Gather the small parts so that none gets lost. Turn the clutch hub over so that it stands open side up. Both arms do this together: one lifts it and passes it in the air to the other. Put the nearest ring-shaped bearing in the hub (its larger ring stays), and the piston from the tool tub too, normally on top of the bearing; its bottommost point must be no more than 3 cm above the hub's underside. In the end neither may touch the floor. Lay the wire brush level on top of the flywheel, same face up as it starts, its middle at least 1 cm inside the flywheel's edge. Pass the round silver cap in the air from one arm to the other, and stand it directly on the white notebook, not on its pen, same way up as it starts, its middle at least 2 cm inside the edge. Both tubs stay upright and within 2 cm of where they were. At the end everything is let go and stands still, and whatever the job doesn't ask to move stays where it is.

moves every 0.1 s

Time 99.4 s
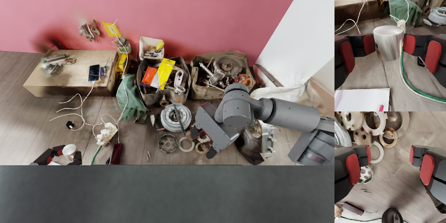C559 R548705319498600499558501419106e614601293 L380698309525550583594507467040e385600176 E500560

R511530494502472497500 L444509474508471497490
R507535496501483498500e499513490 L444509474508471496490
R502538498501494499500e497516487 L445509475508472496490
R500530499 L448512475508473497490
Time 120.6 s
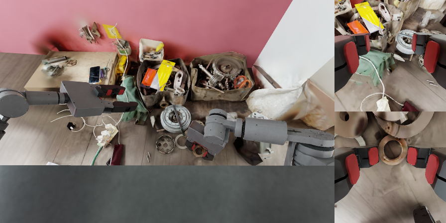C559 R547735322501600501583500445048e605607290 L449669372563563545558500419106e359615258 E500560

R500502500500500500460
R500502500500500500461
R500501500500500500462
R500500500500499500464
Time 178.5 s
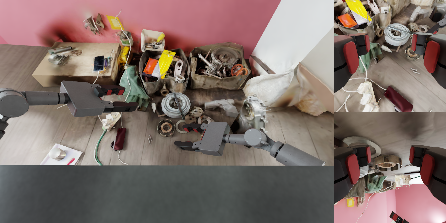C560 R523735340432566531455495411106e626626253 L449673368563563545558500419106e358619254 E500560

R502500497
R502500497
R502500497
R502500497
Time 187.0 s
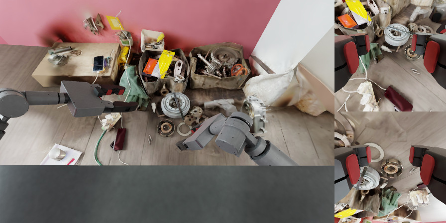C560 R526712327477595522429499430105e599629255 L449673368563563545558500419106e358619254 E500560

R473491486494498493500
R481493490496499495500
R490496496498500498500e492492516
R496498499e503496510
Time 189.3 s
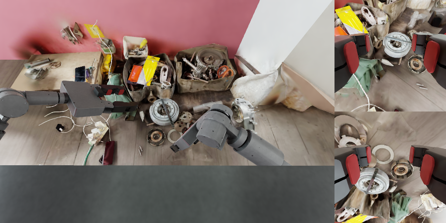C560 R519707327483597517428500431105e587622265 L449670372564563543556500417106e356616261 E500560

B521501481
B521501482
B521501481
B520501482
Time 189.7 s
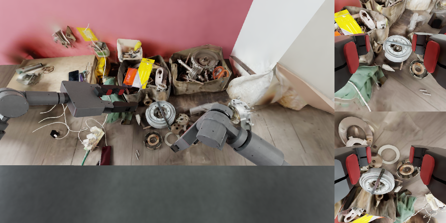C559 R518707329482597517429500429105e587622269 L447670373563563545558500418106e356616260 E500560

B520501481
B520501481
B520501481
B521501481
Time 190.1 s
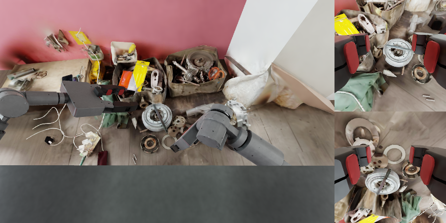C560 R518709325482597517430500429105e587624265 L447672369563563545558500419106e356619255 E500560

B521501482
B521501482
B521501481
B520501481
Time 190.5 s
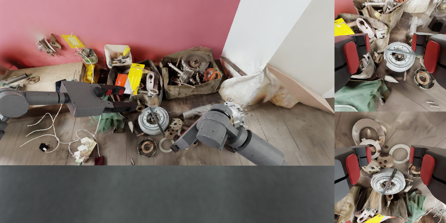C559 R521708329483597517429500430105e590623268 L450671374563563544558500418106e359617261 E500560

B520501481
B520500481
B520500481
B520500482
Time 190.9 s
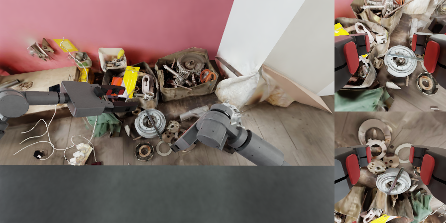C560 R521710329483597517429500430105e590625268 L450673373563563544557500418106e359619260 E500560

B521499482
B521499481
B521498481
B521498481
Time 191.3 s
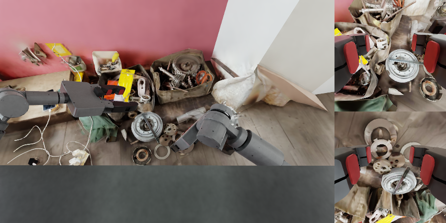C560 R522707325483597517428500430105e590622264 L451670370564563544557500418106e359616257 E500560

B520497481
B520497481
B520496482
B520495482
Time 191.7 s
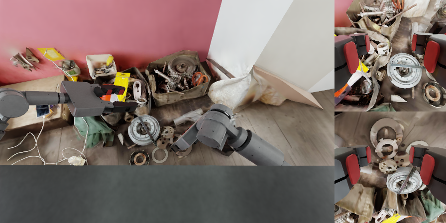C560 R522708326482597517430500429105e591623266 L451671370563563545559500419106e360617256 E500560

B516495486
B511496491
B506496495
B503496497
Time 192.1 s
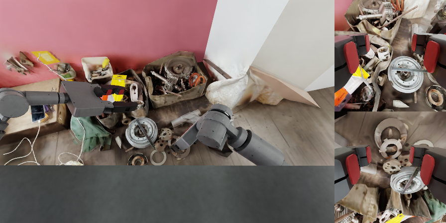C559 R523706330482597517429500429105e592621269 L452668374563563545558500419106e361615260 E500560

hold
hold
hold
L501508507498501497500
L501517515497501495500
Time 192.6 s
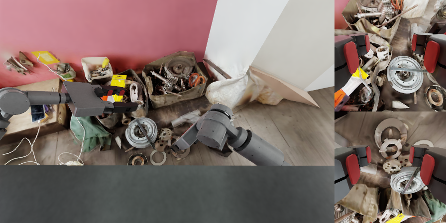C559 R523706330482597517429500429105e592621269 L452672375565563543557497418106e362614263 E500560

L502526525496501491500
L504533531495501487500
L507534528495501488500
L511528524497501491500
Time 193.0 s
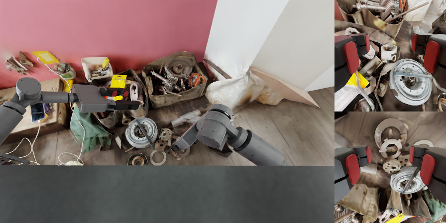C559 R523706330482597517429500429105e592621269 L453687387574556538555483418106e369611276 E500560

L512525515498500495500
L515516510
L512516505
L510513504
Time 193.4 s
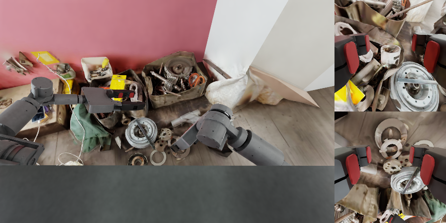C559 R523706330482597517429500429105e592621269 L458695390576554537554481418106e377609285 E500560

L505505503
hold
hold
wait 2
L501502499
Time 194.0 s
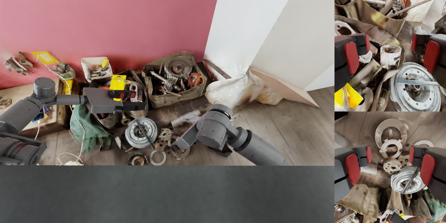C559 R523706330482597517429500429105e592621269 L459696390576554537554481418106e379608286 E500560

L501505499
L501506499500500500494
L501505499500500500494
L501504500500500500494
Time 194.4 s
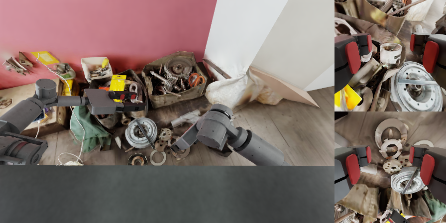C559 R523706330482597517429500429105e592621269 L459698390576554537554481418104e380608287 E500560

L501504500500500500487
L501503500500500500472
L501502500500500500483
L501501499500500500482
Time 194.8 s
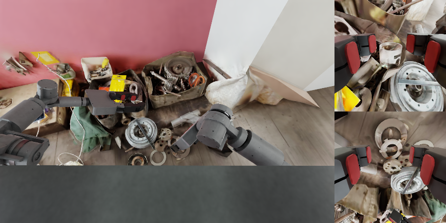C559 R523706330482597517429500429105e592621269 L460699390576553537554480418056e381608288 E500560

L500501500500500500471
L500501500500500500464
L500500500500500500474
L500500500500500500482
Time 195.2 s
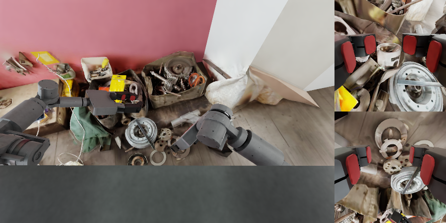C559 R523706330482597517429500429105e592621269 L461700390576553537553480418030e381608288 E500560

L499500500500500500483
L500500500500500500483
L500500500500500500483
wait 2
L501488502
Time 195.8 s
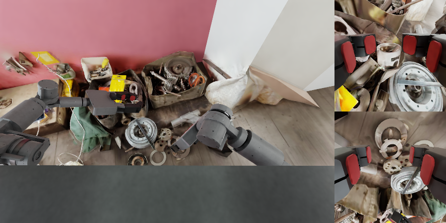C559 R523706330482597517429500429105e592621269 L461699390576553537553480418030e381608288 E500560

L501477504
L501471504
L500470504
L501469500
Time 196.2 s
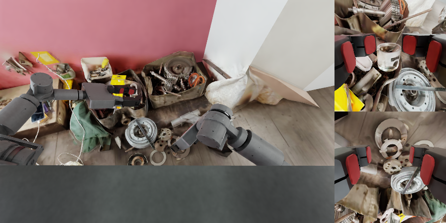C559 R523706330482597517429500429105e592621269 L461686392576553538554480418029e376609284 E500560

L502467497501502500490
L504482471502507500490
L505496448504510499490
L506507435504511499490e490519462
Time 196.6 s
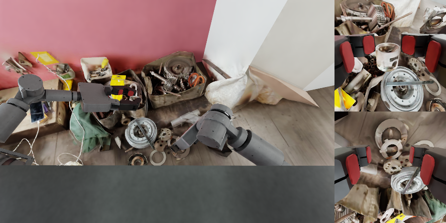C559 R523706330482597517429500429105e592621269 L463679381580551533546483413028e371612277 E500560

L506511435504511499490
L506514435504512498490
L506516437504512498490
L506521439504511499490
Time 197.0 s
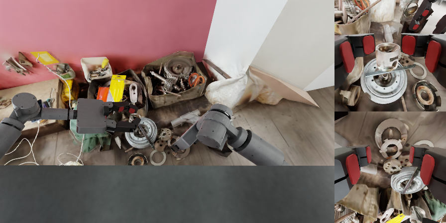C559 R523706330482597517429500429105e592621269 L465685355585548522531489405028e368617263 E500560

L506524440504511499490
L505528442504510499490
L506530442503510498490
L506531445503510499490e511508486
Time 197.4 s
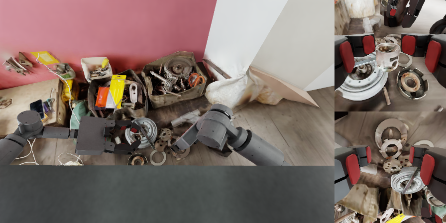C559 R523706330482597517429500429105e592621269 L467699327588546510513495401028e368621253 E500560

L505532448503509499490e512508488
L505528456503508499490
L504523462502507499490
L503515474502505499490
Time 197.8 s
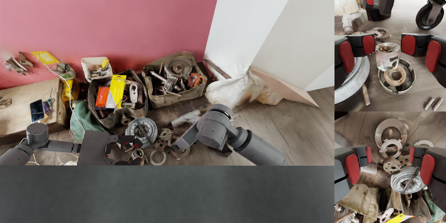C559 R523706330482597517429500429105e592621269 L468710310590544502502500400028e372623250 E500560

L503510482501503499490
L502505491
L500501497
hold
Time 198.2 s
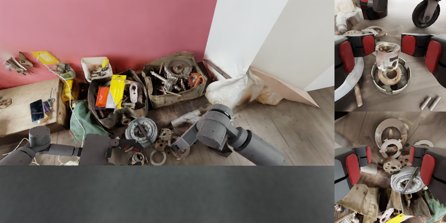C559 R523706330482597517429500429105e592621269 L469712307590544501501500400028e373623250 E500560

hold
L501506498
L501513497
L500513497
L500511498
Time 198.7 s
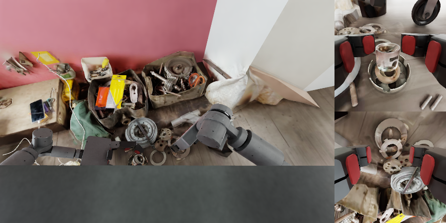C559 R523706330482597517429500429105e592621269 L469716305590544500500500400028e374623252 E500560

L500508500
L500506501
L500502500500500500540
L500500500500500500540
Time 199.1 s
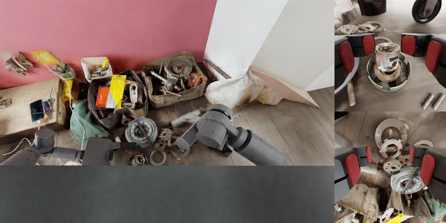C559 R523706330482597517429500429105e592621269 L469719305590544500500500400028e375623254 E500560

L499500500500500500540
L499500500500500500540
L499500500500500500540
L499500500500500500520
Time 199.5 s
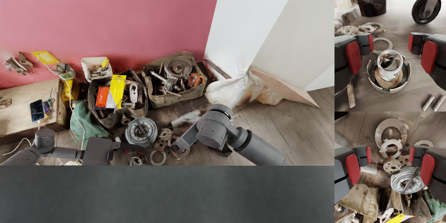C559 R523706330482597517429500429105e592621269 L469718305590543500500500400095e375623255 E500560

L494490500500500500518
L490481500500500500505
L485473499
L483468499
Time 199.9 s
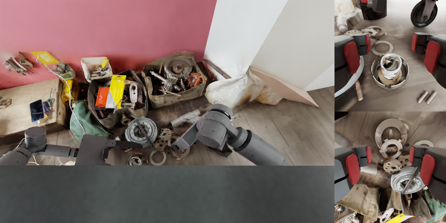C559 R523706330482597517429500429105e592621269 L465709306590543501500501400106e370622249 E500560

L484469499
L486473498
L489480498
L492485499
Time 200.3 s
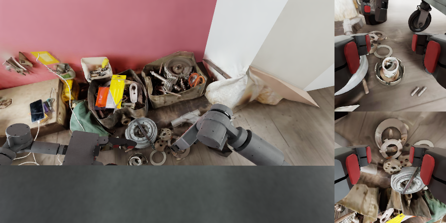C559 R523706330482597517429500429105e592621269 L459699305590543501500501400106e364620244 E500560

L496493499
Le503502498
Le504502498
hold
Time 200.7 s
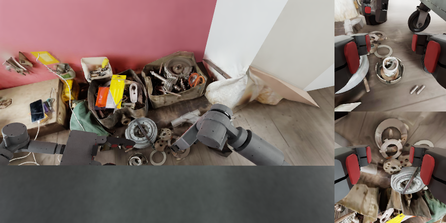C559 R523706330482597517429500429105e592621269 L458698305590544501500501400106e364620243 E500560

hold
hold
hold
hold
